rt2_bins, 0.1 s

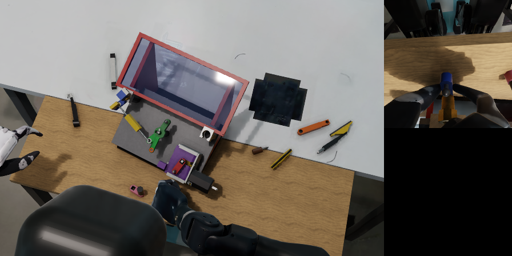R 339 19 16, 50 -1 -87, 2 100 0, 12, tips 1 93 167, 1 130 179, -12 97 120, -32 101 120, -51 103 119. L 313 323 216, 53 -51 -68, 81 7 58, 34, tips -13 107 156, -14 163 161, 5 116 106, 20 117 104, 41 119 105. Camera -16 -147 1315, 39 13 -91, 31 -95 0

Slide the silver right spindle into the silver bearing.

0 128 128 128 128 128 128 255 128 128 128 128 128 128 128 128 128 128 128 128 128 128 128 128 128 128 128 128 128 142 128 128 128 128 128 128 128 128 128 128 128 128 128 128 128
